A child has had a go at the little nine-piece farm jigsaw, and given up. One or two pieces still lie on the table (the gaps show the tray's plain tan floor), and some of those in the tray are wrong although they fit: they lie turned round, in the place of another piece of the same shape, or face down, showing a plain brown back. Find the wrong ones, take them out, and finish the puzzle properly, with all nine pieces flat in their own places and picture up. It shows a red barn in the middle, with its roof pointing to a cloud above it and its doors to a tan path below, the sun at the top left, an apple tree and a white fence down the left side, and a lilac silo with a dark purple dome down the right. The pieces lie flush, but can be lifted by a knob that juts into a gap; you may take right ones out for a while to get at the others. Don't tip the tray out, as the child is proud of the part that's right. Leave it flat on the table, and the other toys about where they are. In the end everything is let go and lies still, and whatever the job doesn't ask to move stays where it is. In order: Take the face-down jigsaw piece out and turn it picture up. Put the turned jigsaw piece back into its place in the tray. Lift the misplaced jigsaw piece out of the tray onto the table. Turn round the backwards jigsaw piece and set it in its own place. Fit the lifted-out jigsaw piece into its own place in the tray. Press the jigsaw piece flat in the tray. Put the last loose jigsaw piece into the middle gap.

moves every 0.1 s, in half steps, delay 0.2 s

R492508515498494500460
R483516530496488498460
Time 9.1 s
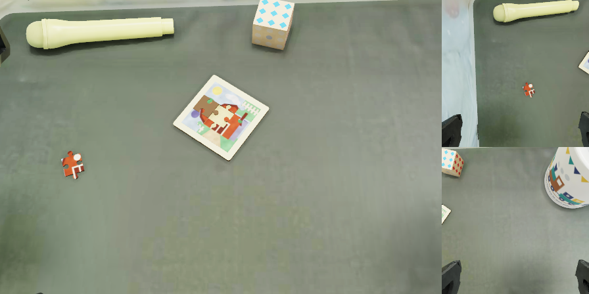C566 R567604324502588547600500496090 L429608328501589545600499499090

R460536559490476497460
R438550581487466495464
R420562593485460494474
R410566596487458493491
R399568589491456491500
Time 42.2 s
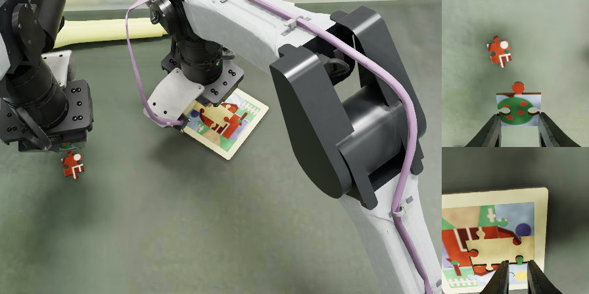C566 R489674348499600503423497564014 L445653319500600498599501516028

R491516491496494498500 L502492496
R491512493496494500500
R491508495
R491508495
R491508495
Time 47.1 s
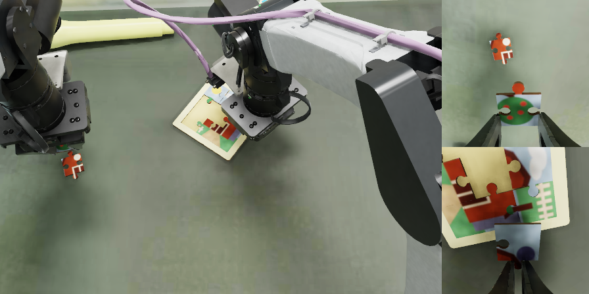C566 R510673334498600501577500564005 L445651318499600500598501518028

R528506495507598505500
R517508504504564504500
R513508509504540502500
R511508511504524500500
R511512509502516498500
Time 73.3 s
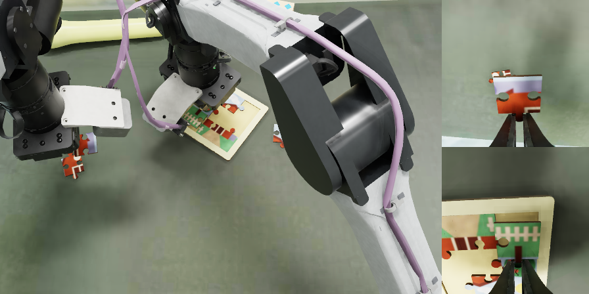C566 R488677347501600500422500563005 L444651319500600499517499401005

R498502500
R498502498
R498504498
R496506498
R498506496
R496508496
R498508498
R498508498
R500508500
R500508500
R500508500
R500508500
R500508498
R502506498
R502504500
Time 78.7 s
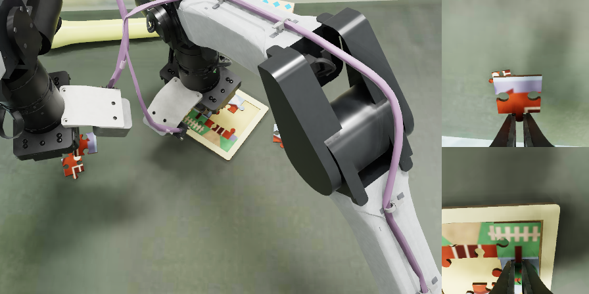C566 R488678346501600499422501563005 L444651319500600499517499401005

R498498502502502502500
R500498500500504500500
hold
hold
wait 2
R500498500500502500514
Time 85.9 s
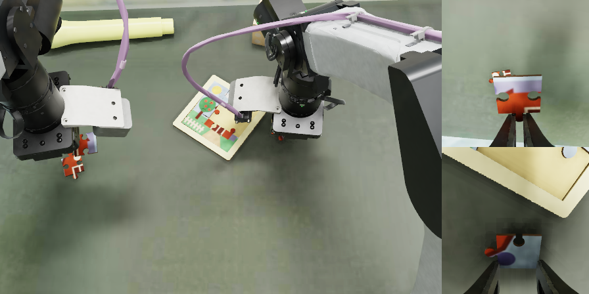C566 R522676337499600506513494599028 L444651319500600499517499401005

R418476541493582509500
R424496522489578507500
R446508500484568504500
R476512482484546500500
R488510481486528498500
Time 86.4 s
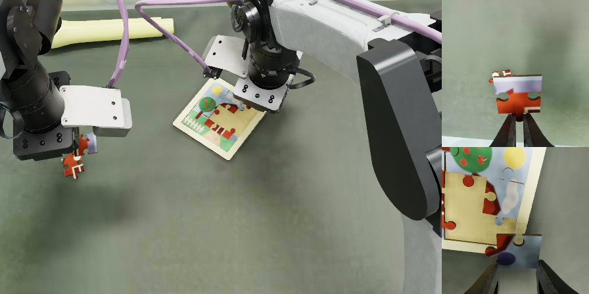C566 R511673347497600510546493589028 L444651319500600499517499401005

R492506481488514497500
R488502483492506499500
R487498487494502501500
R487496487
R489494489
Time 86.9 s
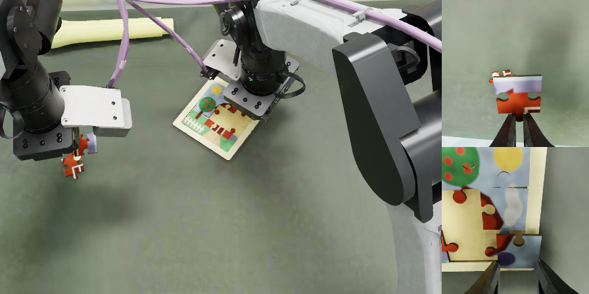C566 R510677345500600503559497581028 L444651319500600499517499401005

R489492491
R489492491
R489492491
R489494489
R489494491
R491494495
R494494499
R498496500
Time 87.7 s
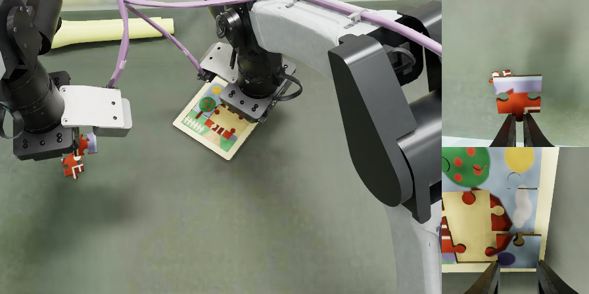C566 R509677344500600502559498581028 L444651319500600499517499401005

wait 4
R500502500
R502504500
R502506498
R502508498498500498500
R502508498
R502510496
R502506498
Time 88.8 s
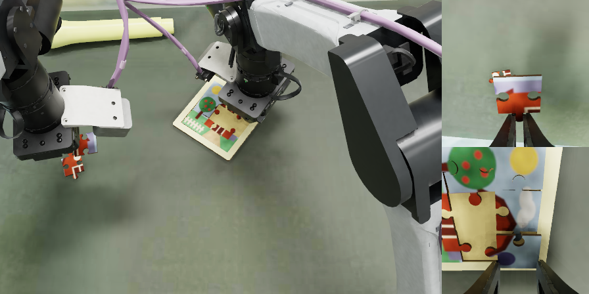C566 R508677343500600501559499581028 L444651319500600499517499401005

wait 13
R500502498
hold
hold
hold
hold
hold
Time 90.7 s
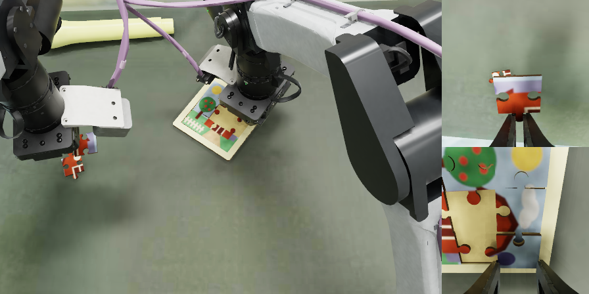C566 R508678343500600500559500581028 L444651319500600499517499401005

R500500500500500500514
R502500500500500500511
R502500500500500500506
hold
hold
hold
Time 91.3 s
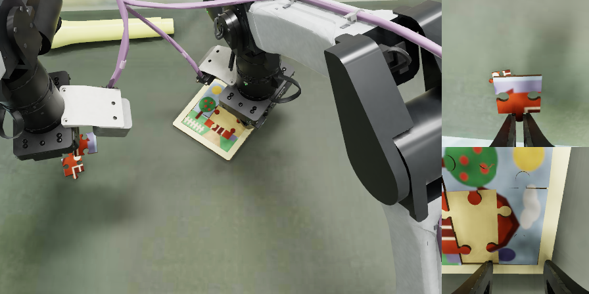C566 R508678343500600500559500581039 L444651319500600499517499401005

R497480506504500504500
R495462511511500505500
R494448515513500507500
R492436517517500508500
R478440518515502508500
R466452520511502507500
R440470519506504503495
R418482521502504502495
R429504510496504498493
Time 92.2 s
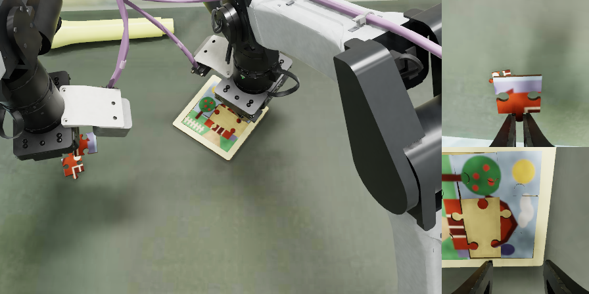C566 R505672345497600505559497581038 L444651319500600499517499401005

R453520497491506495493
R487522489489506493493
R499516492493506495493
R502510496496504496493
R500508498496502496493
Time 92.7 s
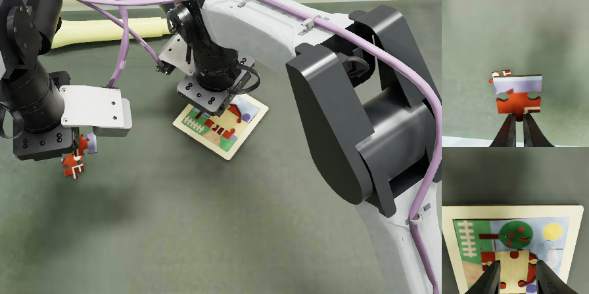C566 R494675346498600504559498581027 L444651319500600499517499401005

R498508496498500496494
R496506496
R496498498
R498496500
R500496504
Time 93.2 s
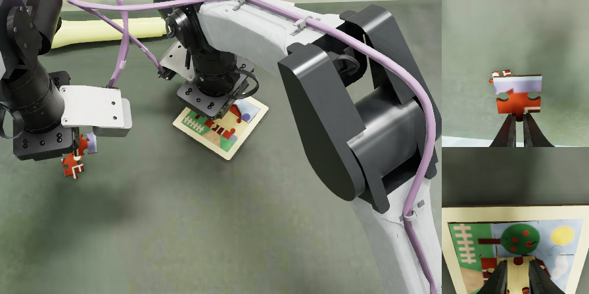C566 R494678345500600501560500580016 L444651319500600499517499401005

R500496504
R500496504
R500496502
R500496502
R498496502
R498496502
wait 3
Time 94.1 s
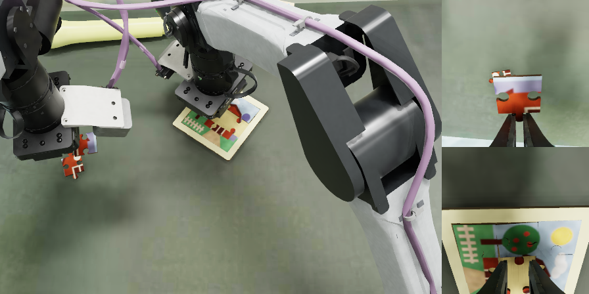C566 R493677345500600501560499580016 L444651319500600499517499401005

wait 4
R500504500
R500506498
R502510498498500498500
R502512496
R502510496
R502506498
hold
hold
R500502500500500500495
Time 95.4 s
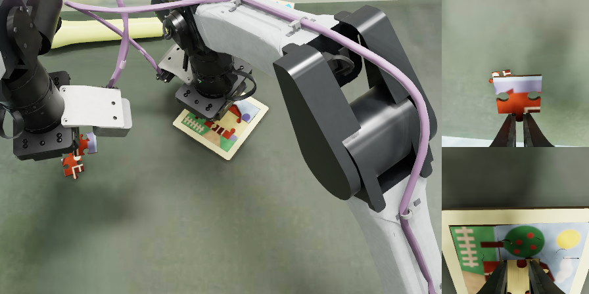C566 R493678344501600500560500580016 L444651319500600499517499401005

R500500500500500500495
R500500500500500500495
hold
hold
hold
hold
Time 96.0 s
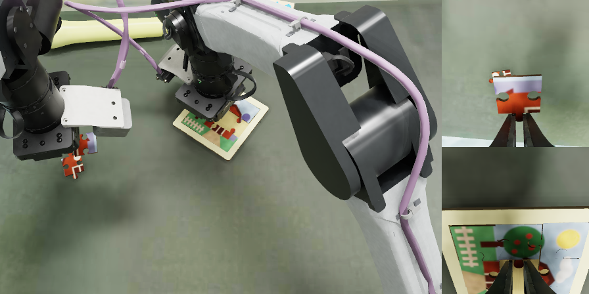C566 R493678344501600500560500580008 L444651319500600499517499401005

R498482504504500504500
R495464509509500505500
R493450511511500507500
R491438513513500511500
R513430513513506509500 L514504515500508500500
R535426510511510507500 L525506529502516500500
R586422499507520505500 L559514560504534500500
R627422488502528502500 L588518585508548499500
R656418473498536500500 L617528598512560499500
